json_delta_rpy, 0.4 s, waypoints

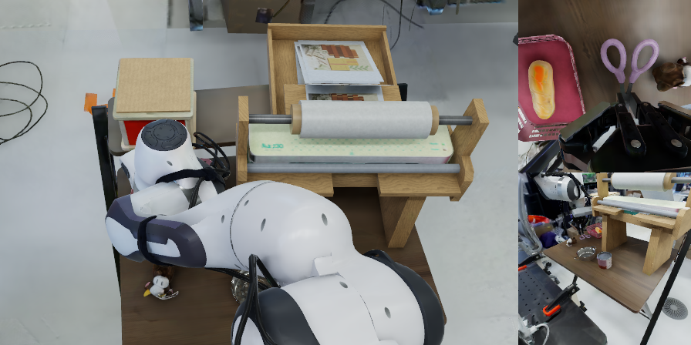R 661 316 47, 2 12 -99, -98 18 0, 15. Camera 136 190 1093, 54 -7 -84, -4 -100 6

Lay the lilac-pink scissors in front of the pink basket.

{"arm": {"position": {"x": 11.8, "y": 2.7, "z": -34.2}, "rotation": {"roll": -1.3, "pitch": -1.3, "yaw": 0.2}, "grip": 0.00}}
